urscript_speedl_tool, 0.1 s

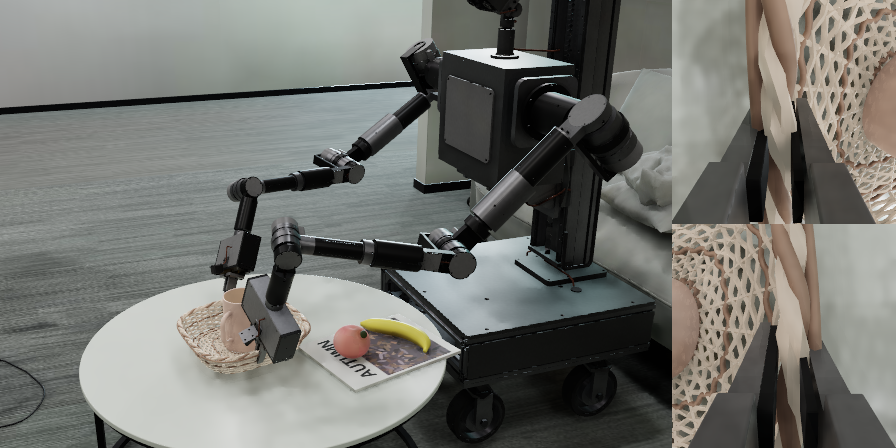R -255 806 1661, -18 79 -58, -48 44 76, 6. L -157 809 1434, -24 90 37, -48 -44 76, 6. Camera 878, 0 34 94, 100 0 0

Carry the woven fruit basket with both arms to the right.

speedl(in_tool([-0.010, 0.061, -0.142, 0.00, 0.00, 0.00]), a=5) # right
rq_move(255) # right
speedl(in_tool([-0.074, 0.126, -0.029, 0.00, 0.00, 0.00]), a=5) # left
rq_move(255) # left
